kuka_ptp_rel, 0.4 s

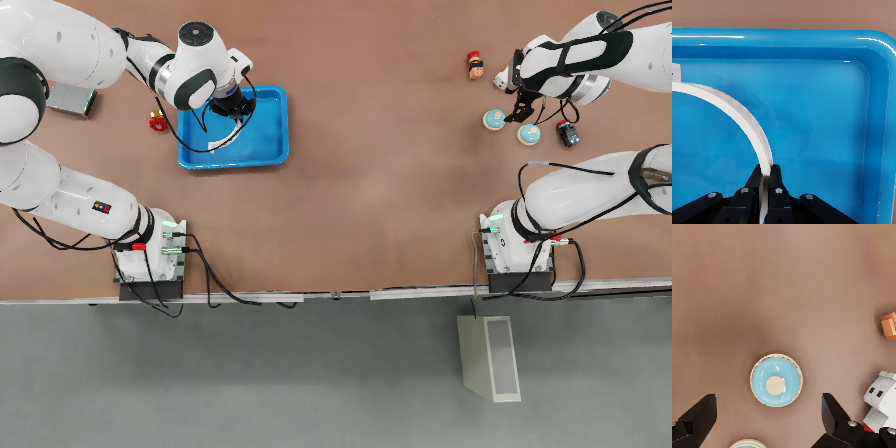R joints 16 -14 -21 -169 12 156 -95, 337 -517 90, 3 17 -98, 99 -16 1, 87. L joints -21 1 -19 -154 1 155 -42, 324 271 84, 1 0 -100, 4 -100 0, 8. Camera -238 -3 1104, 23 0 -97, -2 -100 0

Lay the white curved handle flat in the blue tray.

R: PTP_REL {A1 3.62, A2 5.08, A3 -0.98, A4 1.00, A5 6.84, A6 3.56, A7 -4.42}
L: PTP_REL {A1 0.11, A2 4.17, A3 0.68, A4 0.45, A5 3.64, A6 3.39, A7 -2.66}
L: GRIP(0.0)
